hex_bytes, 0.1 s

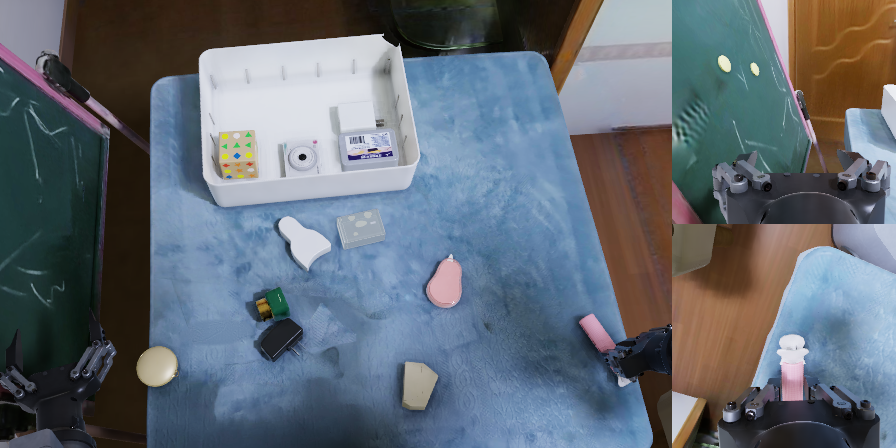R 385 999 275, -14 95 28, -89 0 -45, 24. L -355 884 282, -29 30 91, 95 0 31, 90. Camera 1016, 0 90 43, 100 0 0

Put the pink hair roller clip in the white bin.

7ED7FC7D2800800800FFF800800800800800800000
